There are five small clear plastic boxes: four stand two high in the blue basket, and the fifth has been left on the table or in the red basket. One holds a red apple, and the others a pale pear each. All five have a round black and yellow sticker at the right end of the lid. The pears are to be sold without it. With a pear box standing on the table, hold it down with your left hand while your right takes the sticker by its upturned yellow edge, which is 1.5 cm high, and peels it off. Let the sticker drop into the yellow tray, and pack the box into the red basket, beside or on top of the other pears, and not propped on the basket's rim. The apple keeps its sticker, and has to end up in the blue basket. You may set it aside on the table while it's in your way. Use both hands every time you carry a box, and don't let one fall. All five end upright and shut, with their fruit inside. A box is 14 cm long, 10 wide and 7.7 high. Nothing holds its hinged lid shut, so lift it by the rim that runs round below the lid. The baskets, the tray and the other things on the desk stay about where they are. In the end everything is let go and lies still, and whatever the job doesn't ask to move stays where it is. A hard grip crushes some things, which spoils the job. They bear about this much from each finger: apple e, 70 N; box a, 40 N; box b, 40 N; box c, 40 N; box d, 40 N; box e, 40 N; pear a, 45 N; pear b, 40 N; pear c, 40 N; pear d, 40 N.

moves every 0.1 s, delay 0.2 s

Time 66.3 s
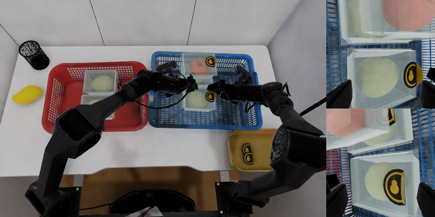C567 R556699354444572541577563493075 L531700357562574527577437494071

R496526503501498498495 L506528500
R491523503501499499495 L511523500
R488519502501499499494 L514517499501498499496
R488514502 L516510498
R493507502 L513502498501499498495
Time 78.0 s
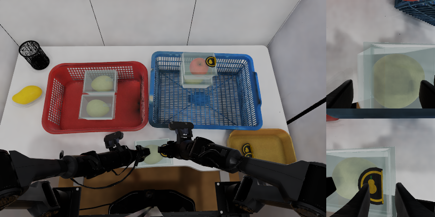C567 R514705299469592525595530508026 L488715298558575531577437509069

R497505500 L502504500
R498502500500500501488 L500504499
R499501500500500501488 L499504499
R498500499500500501483 L499504499
R496498500500500501488 L499504499
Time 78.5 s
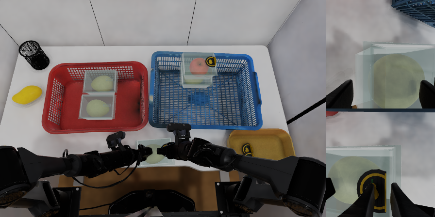C567 R513709299469592524595530510015 L490716298560574532576435509069

R494498500500500502495 L499504499
R495499499 L499504498
R496495499 L499504498
R497492499 L499504499
R499486500 L498504499
R500481500 L498504499
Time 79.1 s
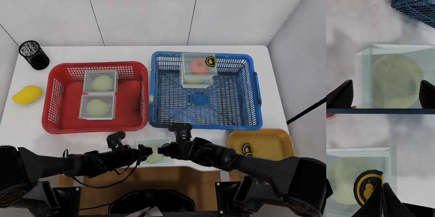C567 R514709300469592524595529509001 L490716299560574532575435509069

R501478500 L498504499
R501482500 L498504498
R504486499 L498503498
R505488499 L498503499
R505486499 L498504499
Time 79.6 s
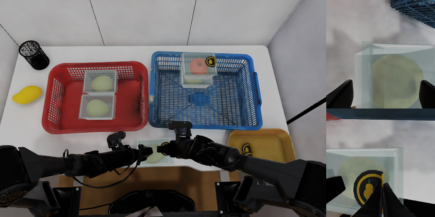C567 R513704300468592524595531509001 L490716299560573532575435508069

R505486499 L498503499
R505486499 L498503499
R505487499 L498503499
R505490500 L498503499
R505493500 L498503499
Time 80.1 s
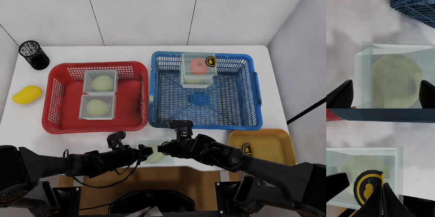C567 R513701299468592524595531510001 L490716299560573532575435508069

R504494500 L497503499
R504494500 L497503499
R504494500 L498503499
R504494500 L498503498
R503496500 L498503498
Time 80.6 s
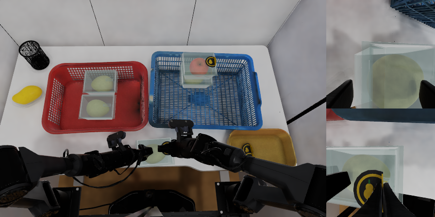C567 R513700299468592524595531510001 L490716299560573532575435508069

R502498500 L498503499
L498503499
L497503499
L498503499
L498503499
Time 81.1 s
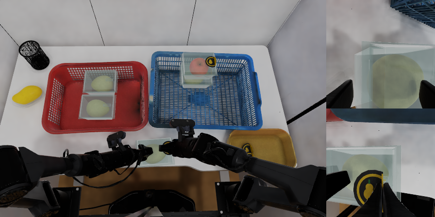C567 R514699299468592524595531509001 L490716299560573532575435508069

L498503498
R509499501500500499506 L498503499
R519499501499500499500 L498503499
R532500501498500497500 L498503499
R541502499496500496500 L498503499
R543503497496499495500 L498503499
R544504497495499495500 L498503499
R544505497495499496500 L498503499
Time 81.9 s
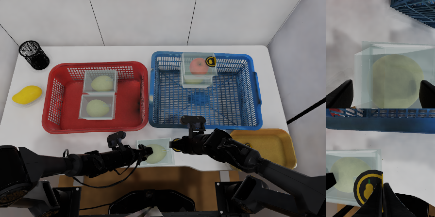C567 R524697301470592523595529508001 L490716299560573532575435508069

R545506497495499496500 L498503499
R534505495496499497500 L497503499
R533506495496498497500 L497503499
R537506496496499496500 L498503499
R542507497496499496500 L498503498
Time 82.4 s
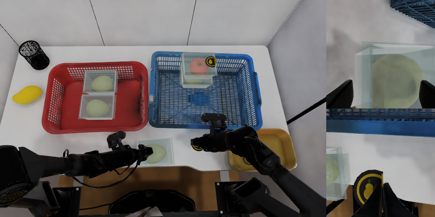C567 R542697302474595519597525506001 L490716299560573532575435508069

R532506496496499497500 L498503498
R532508496496498497500 L498503499
R535510496495499497500 L498503499
R540512497495499497500 L498503499
R530511496495499498500 L498503499
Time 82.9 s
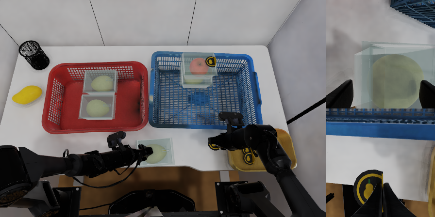C567 R556698303478596517598521505001 L490716299560573532575435508069

R529513496495499498500 L497503499
R533515497494499498500 L498503499
R538517497494499498500 L498503499
R528513498496499498500 L498503498
R529514500496499498500 L498503498
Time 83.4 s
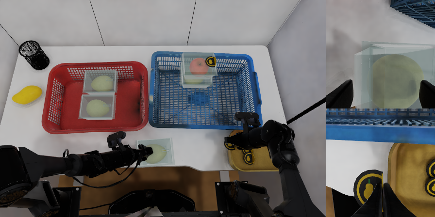C567 R571701304483598514598517503001 L490716299560573532575435508069

R533517501496499497500 L497503499
R537519502497499496500 L497503499
R533518502497499496500 L498503499
R528516501498499497500 L498503498
R517512501498499498514 L498503498
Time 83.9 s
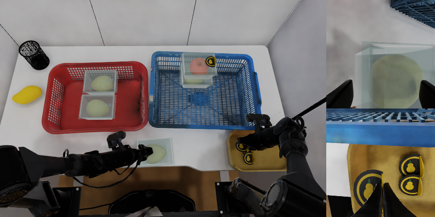C567 R583707304484598508599516502001 L490716299560573532575435508069

R509509500499499498508 L498503499
R504506500499499499534 L498503499
R503505499499499499530 L498502499
R488500498500499500522 L499499500
R474494498502500501507 L500496500
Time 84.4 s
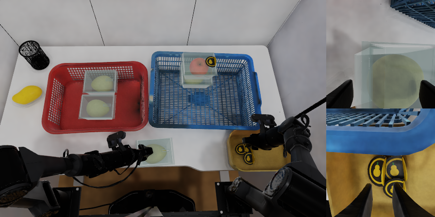C567 R588710304485599507599514502029 L490716299560573532575435508069

R475494497 L501495500
R469495496502501502506 L501495500
R461496495502501503506 L501494500
R454496494503502504500 L502493500
R465497495501502503500 L502493501
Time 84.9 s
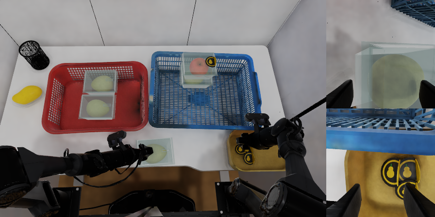C567 R579707305486598513599513505048 L490716299559575531577436509069

R465499495502503504506 L502494501
R461499496504502504506 L502495500
R456499495505502505500 L502495500
R467500497504503504500 L502495500
R467501499505503505506 L502496500
